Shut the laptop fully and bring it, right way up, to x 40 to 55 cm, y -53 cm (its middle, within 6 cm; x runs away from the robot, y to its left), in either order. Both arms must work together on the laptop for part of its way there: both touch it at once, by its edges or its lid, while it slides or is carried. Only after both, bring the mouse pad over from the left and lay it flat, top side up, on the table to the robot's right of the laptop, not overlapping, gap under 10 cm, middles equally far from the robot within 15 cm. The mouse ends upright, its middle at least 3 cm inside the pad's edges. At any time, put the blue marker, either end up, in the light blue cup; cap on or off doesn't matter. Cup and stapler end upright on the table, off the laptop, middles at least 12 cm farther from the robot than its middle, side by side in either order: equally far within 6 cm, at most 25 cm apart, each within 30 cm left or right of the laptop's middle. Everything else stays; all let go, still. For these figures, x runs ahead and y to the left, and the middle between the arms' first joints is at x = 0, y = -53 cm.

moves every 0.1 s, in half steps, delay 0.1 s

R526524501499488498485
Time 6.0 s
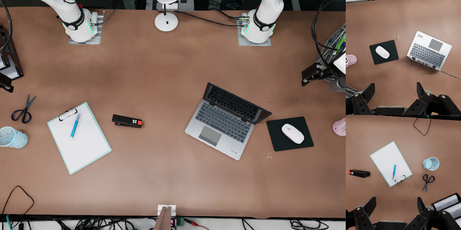C572 R362650322496600502400496499088e364595438 L617655326501600501401501511089e625592444

R550546502499476498485
R589580504497458497485
R619604508496444495500
R636618514495436493500
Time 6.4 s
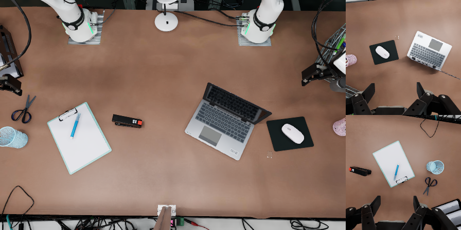C572 R369657321497600502401497488073e365595438 L617655326501600501401501511089e625592444

R639620522495434493500
R638618524495432491500
R634614526495432491500
R635614523496432489500
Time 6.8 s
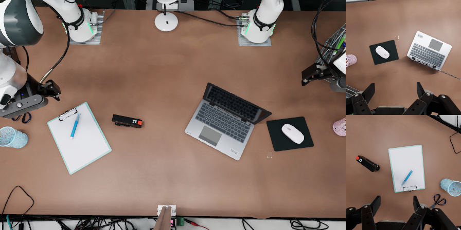C572 R389676321498600500410498456073e369596438 L617655326501600501401501511089e625592444

R636614519496434489500
R637618512496434489500
R638622507496434491500
R641624506496432491500
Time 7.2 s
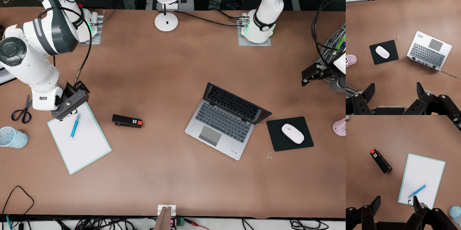C572 R409694324502600498430499429073e373597436 L617655326501600501401501511089e625592444

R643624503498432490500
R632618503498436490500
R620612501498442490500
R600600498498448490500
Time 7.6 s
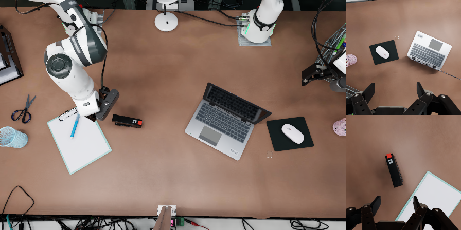C572 R428713326505600498457500409073e378602428 L617655326501600501401501511089e625592444

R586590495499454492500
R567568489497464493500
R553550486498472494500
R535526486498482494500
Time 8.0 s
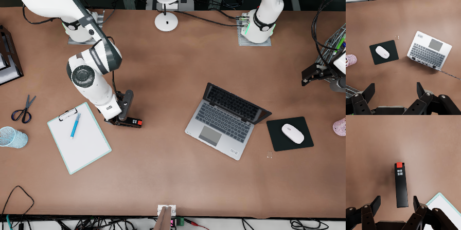C572 R439728327508600499478501402073e383607421 L617655326501600501401501511089e625592444

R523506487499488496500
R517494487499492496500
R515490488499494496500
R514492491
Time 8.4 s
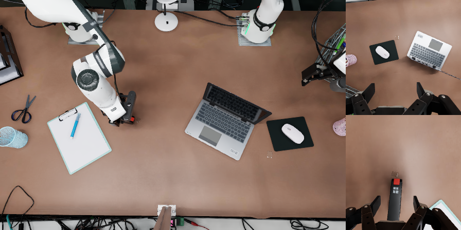C572 R441731327509600499483500401073e384609419 L617655326501600501401501511089e625592444

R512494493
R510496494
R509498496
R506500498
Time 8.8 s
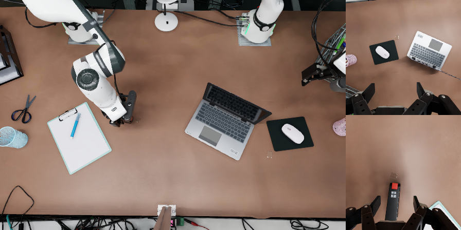C572 R442730326509600498485500401073e384609419 L617655326501600501401501511089e625592444

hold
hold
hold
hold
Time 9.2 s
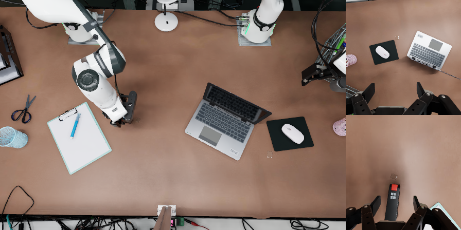C572 R443730326510599498485500401073e384609419 L617655326501600501401501511089e625592444

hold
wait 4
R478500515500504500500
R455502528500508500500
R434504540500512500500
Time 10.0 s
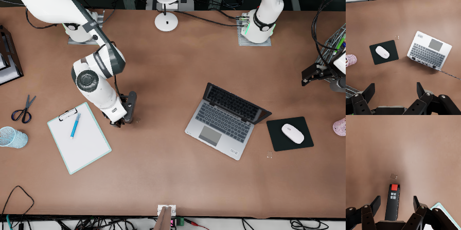C572 R443730326510599499484501401073e384609419 L617655326501600501401501511089e625592444

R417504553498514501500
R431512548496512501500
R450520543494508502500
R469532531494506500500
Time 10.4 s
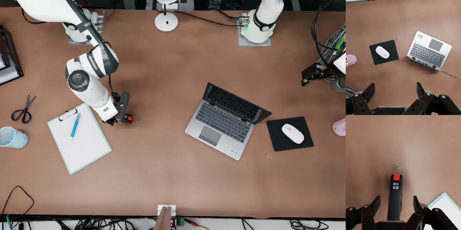C572 R434733329510600501479503402073e381607420 L617655326501600501401501511089e625592444

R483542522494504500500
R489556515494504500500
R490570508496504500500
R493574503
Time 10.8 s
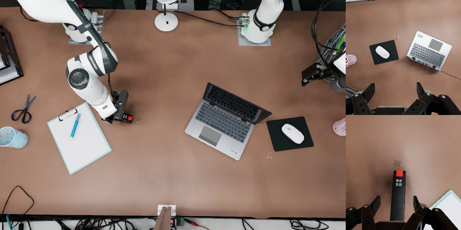C572 R432739333510599500478502402073e381607420 L617655326501600501401501511089e625592444

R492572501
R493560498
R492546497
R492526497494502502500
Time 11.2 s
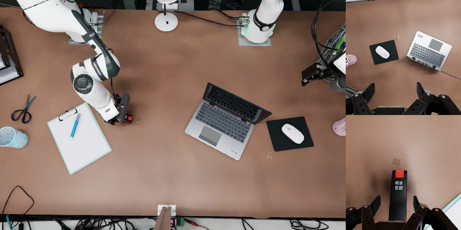C572 R432748333511599501478503403073e382611416 L617655326501600501401501511089e625592444

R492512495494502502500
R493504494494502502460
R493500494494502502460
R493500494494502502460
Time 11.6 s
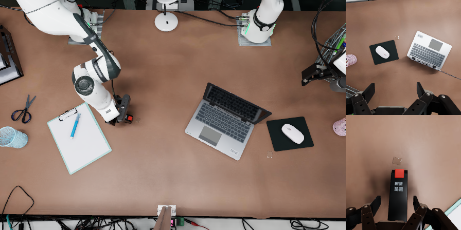C572 R432751334511599501477503403066e382612415 L617655326501600501401501511089e625592444

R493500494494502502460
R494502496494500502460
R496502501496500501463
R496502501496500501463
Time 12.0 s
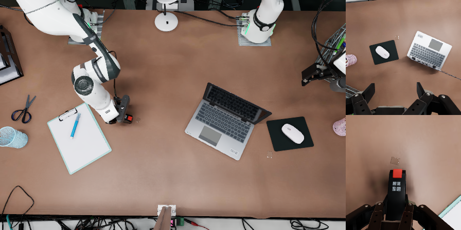C572 R431751333511599500477502403036e382612415 L617655326501600501401501511089e625592444

R497502503496500501463
R497502503
R496502501
R496502501
R496502501
R497502503
R497502503
R497502503
R497502503
R498474501
R498446501
R499432485496514501490
R500424472499526503490
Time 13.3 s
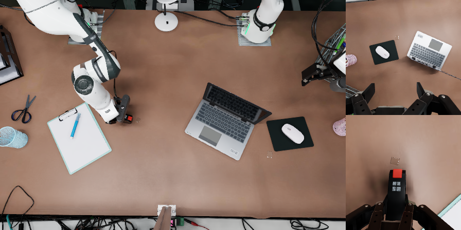C572 R432749332511599498477501403036e382611415 L617655326501600501401501511089e625592444

R500436451499548503490
R503454430501564504490
R508474414503576501490
R512488403504582500490
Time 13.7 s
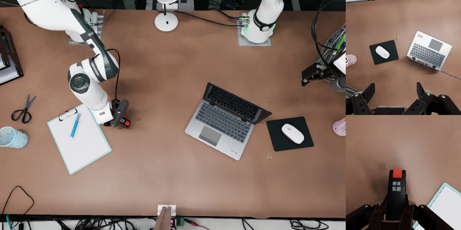C572 R431742325510599494454499411036e383611417 L617655326501600501401501511089e625592444

R516500395504584500490
R519506392504584500490
R522508389504586500490
R524506388504586499490
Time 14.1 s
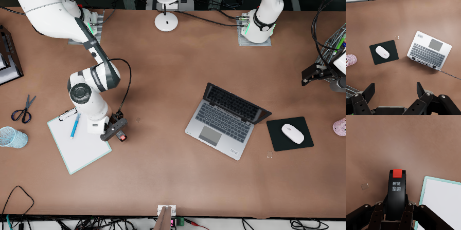C572 R431741311506599491422499438036e387616412 L617655326501600501401501511089e625592444

R524504388504586499490
R524502388504584499490
R522500400504574499490
R520500411502566499490
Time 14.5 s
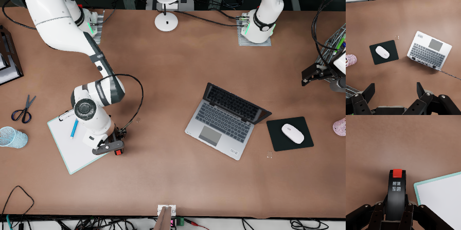C572 R433742297501599489403499476036e393627406 L617655326501600501401501511089e625592444

R517500433501548497490
R514498452502532499490
R511496472504518499490
R507492485504512499490
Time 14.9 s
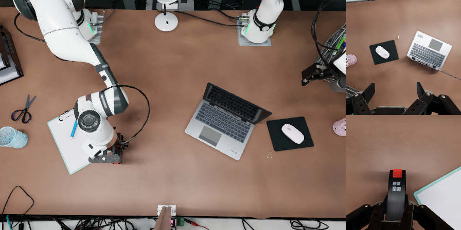C572 R435743288499599489400499499036e396636401 L617655326501600501401501511089e625592444

R505490492504508499490
R503490497504506499490
R503492497504506499490
R501492497504506499490
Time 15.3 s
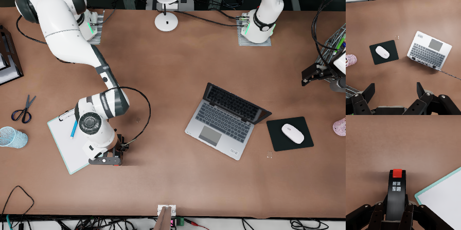C572 R435743287499599489400499501036e396638400 L617655326501600501401501511089e625592444

R501494497
R501496497
hold
hold
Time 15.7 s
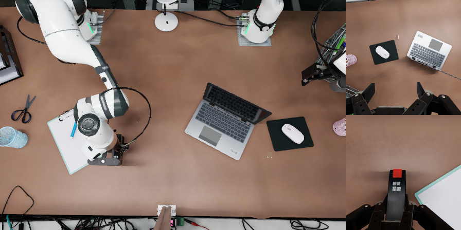C572 R435741286499600490400500503036e396639400 L617655326501600501401501511089e625592444

hold
hold
hold
hold
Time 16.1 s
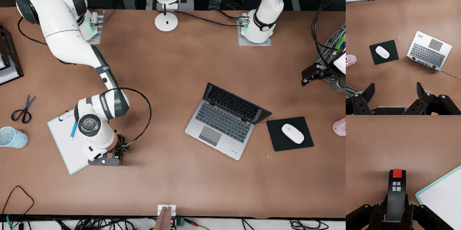C572 R435742286499600490400500503036e397640400 L617655326501600501401501511089e625592444

hold
R500520500
R500542500
R500550500
R501552497
R503544492
R505534492
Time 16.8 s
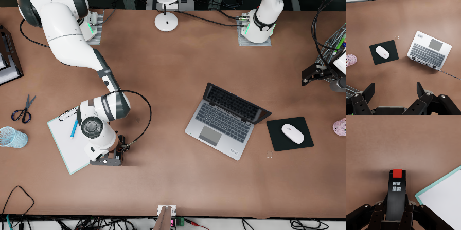C572 R435748287498600492400499504036e397642399 L617655326501600501401501511089e625592444

R505520492
R505510492
R505508490495498498540
R505508490495498498540
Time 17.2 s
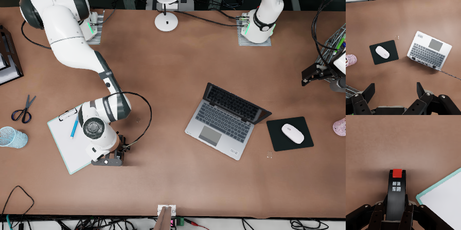C572 R435750287498600492400499504036e397643399 L617655326501600501401501511089e625592444

R505508492497498497540
R503508497497498499540
R502508499499498498533
R503508501500498500521
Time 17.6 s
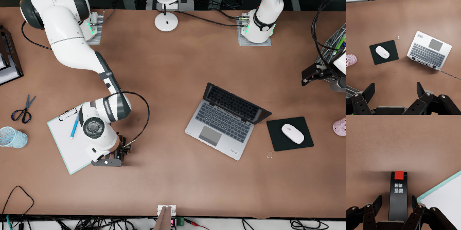C572 R435751286499599490400499503074e397644399 L617655326501600501401501511089e625592444

R501506504502498499508
R501504504
hold
hold
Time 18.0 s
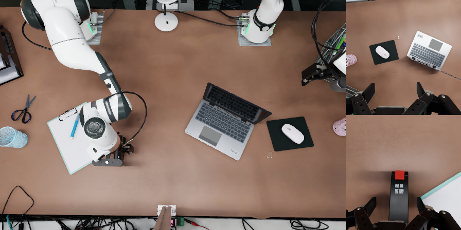C572 R436752286499599490400499503088e397644398 L617655326501600501401501511089e625592444

hold
R497498499
R497498499
hold
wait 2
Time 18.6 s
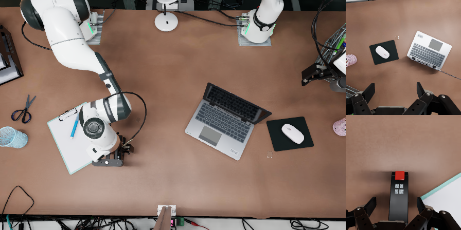C572 R435752286500599490400500503088e397644398 L617655326501600501401501511089e625592444

hold
R499466503
R499432503
R497396503
R495368508
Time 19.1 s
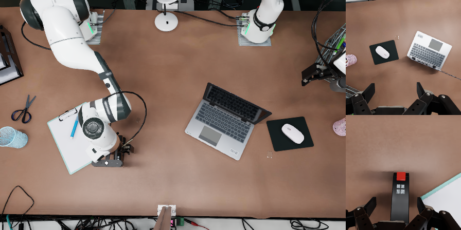C572 R436748285500599490400500502088e397643399 L617655326501600501401501511089e625592444

R511380541501484502500 L478516510498506501500
R530406574501466504500 L457532523494510502500
R556450618502444506500 L423556540491518504500
R571482653503430507500 L399572560487526505500
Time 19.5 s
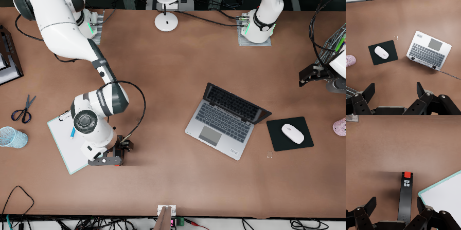C572 R441732287504599490400503493088e396635402 L614658326501600501401501513089e624592445

R580498671501420508500 L382580577485530506500
R580502675499416509500 L377582588484532508500
R573498673497416508500 L379582591484532508500
R568496671497416508500 L383582592482530509500
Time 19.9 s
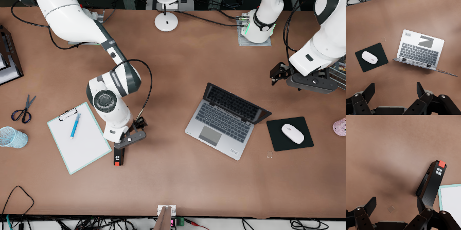C572 R457731308506600494411503454088e398625410 L597670333499600495404501526089e623590453

R564494668496416506500 L400586581482530509500
R563494664496416506500 L416590571484528508500
R555494648494422507500 L443590554486526509500
R549496633494430507500 L466588539488524509500
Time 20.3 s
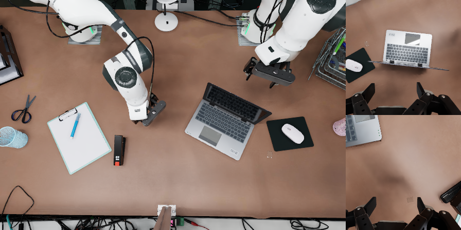C572 R472731331508600498438504421088e399617418 L581684343496599488408501540089e623590461

R528496601493448505500 L484570525490518508500
R510498571493462505500 L494550517491514505500
R492498540493478505500 L494524511493508505500
R480498521493488505500 L492506507496506506500
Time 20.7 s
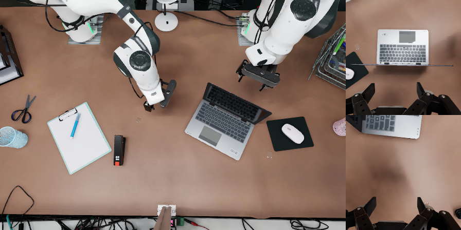C572 R481731345508600501461504408088e399614422 L579696346493599485412501548089e623590461

R476498511493494505500 L490496506498504505500
R476498509493496505500 L490494506498504505500
R476498509493498505500 L491494505
R476498509493498505500 L491494505
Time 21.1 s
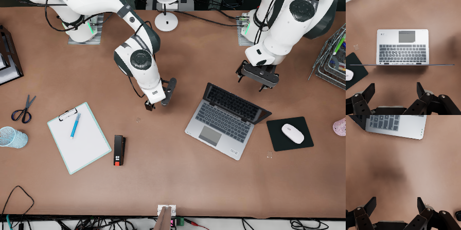C572 R481731346508600501464503407088e399614422 L579697346492598484413501549089e623590461

R478500510495500504500 L494494507
R481502512 L497496508
R486504509 L500496506
R493504505 L502496506
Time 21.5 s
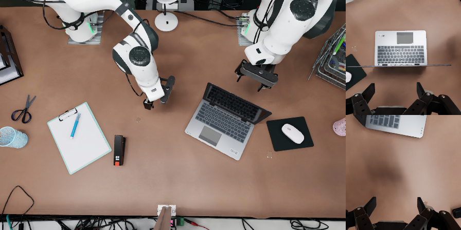C572 R478730347506600498466501406088e398612424 L577697346491598483413500550089e623590462

R498504501 L503498503
R504504499
R506502498
R506502498
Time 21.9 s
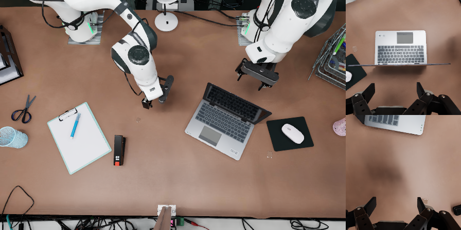C572 R477730348506600498465500406088e398611424 L578696347490598483413500550089e624590463

R506502498
R505502496
R503502497
R502502495
R502502495
R503502497
R505502496
R505502496
R505502496
R503502497
R504502499
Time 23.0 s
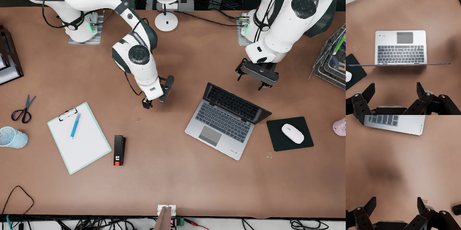C572 R477730348506600498464500407088e398611424 L578696347490598483413500550089e624590463

R502502499
hold
hold
hold
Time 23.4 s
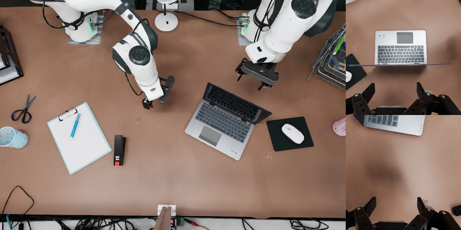C572 R478731347506600498464500407088e398612424 L578696347490598483413500550089e624590463

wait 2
L495534491
L491566486
L478598466
L467622448
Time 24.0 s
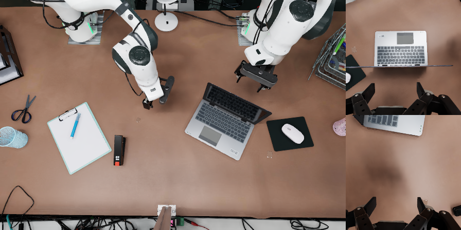C572 R478731347506600498464500407088e398612424 L577700345490598482413500550089e623590459

L450602419
L435576392
L425552372
L422542358
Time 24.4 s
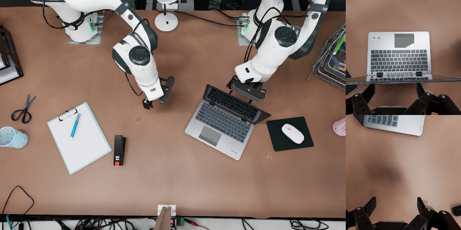C572 R478731347506600498464500407088e398612424 L571715337489598484413498550089e618593443

L425554360
L429568364
L436588377
L442600383
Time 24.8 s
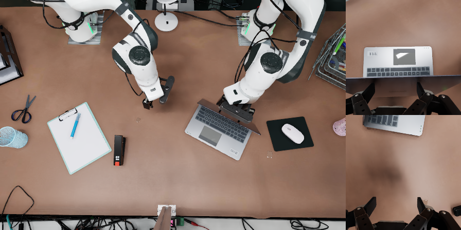C572 R478731347506600498464500407088e398612424 L561723319488598483414498550089e612601424

L452612398500498494500
L461620408498496494500
L471612425498496494500
L480600441498498494500
